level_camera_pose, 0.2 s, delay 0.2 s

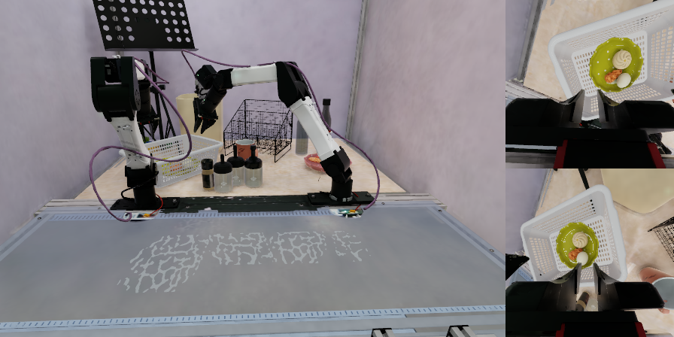R -218 260 1132, -56 71 44, 79 30 53, 23. L -386 260 1027, -22 86 47, 84 -8 53, 24. Camera 429, 0 36 93, 100 1 0
R445565533444571544579530553023 L404565507478586547584492553024

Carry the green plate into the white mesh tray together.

R446566534445571544581530551024 L405564505480586546583490554024
